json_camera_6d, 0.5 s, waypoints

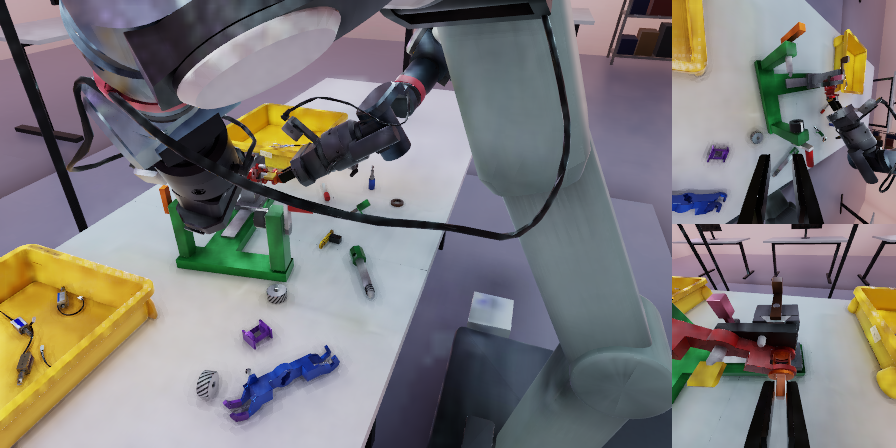R -114 -107 991, -84 35 42, 21 -50 84, 9. L -163 -28 658, -2 33 94, 31 -90 32, 20. Camera 538, -1 -84 -54
{"right": {"position": [-0.114, -0.107, 0.991], "rotation": [-0.500, -0.792, -0.351, 0.208, -0.503, 0.839], "gripper": 0.009}, "left": {"position": [-0.163, -0.028, 0.658], "rotation": [-0.952, -0.295, 0.084, 0.307, -0.897, 0.318], "gripper": 0.020}}

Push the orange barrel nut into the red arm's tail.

{"right": {"position": [-0.115, -0.107, 0.992], "rotation": [-0.501, -0.792, -0.349, 0.209, -0.502, 0.839], "gripper": 0.024}, "left": {"position": [-0.163, -0.028, 0.658], "rotation": [-0.952, -0.295, 0.084, 0.306, -0.897, 0.318], "gripper": 0.020}}
